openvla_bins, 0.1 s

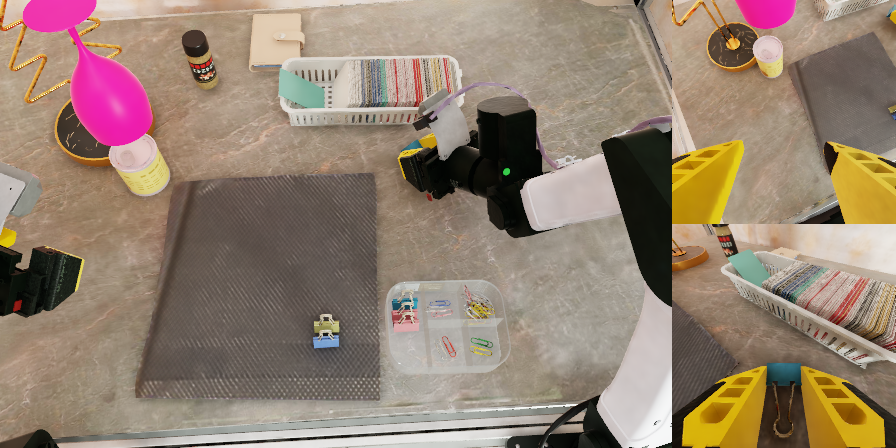R 118 -106 803, -54 -33 78, 77 -56 30, 31. L -322 30 591, 23 -11 97, 93 33 -18, 80. Camera 703, -1 -45 -89

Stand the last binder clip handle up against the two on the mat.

121 135 124 107 130 130 70 128 128 128 128 128 128 219
